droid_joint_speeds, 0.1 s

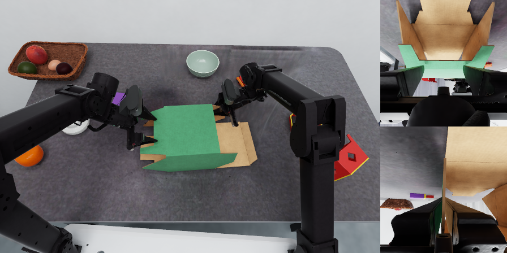R joints 11 136 110 -57 -51 -83, 440 -75 70, -10 78 -62, -99 -14 -2, 3. L joints -12 96 66 -37 44 60, 328 107 134, 9 -73 -67, 99 13 0, 75. Camera -18 5 717, 53 -1 -85, 2 -100 3

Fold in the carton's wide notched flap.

[0.00, 0.01, -0.02, 0.03, 0.02, 0.00, 1.00, -0.04, 0.09, -0.20, 0.38, 0.00, -0.08, 0.14]
